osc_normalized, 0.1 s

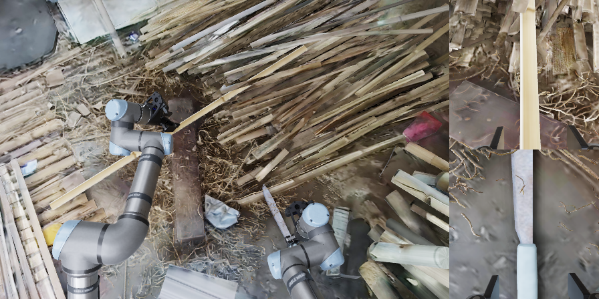R 487 -230 120, 0 0 -100, 48 -88 0, 67. L 899 310 208, 40 -51 -77, -78 -62 1, 62. Camera 81 2 1591, 45 5 -89, 12 -99 0

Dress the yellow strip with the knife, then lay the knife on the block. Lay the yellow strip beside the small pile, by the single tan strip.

[-0.010, 0.005, -0.075, 0.000, 0.000, 0.000, -0.54, 0.022, -0.022, -0.071, 0.052, 0.042, 0.001, -0.41]
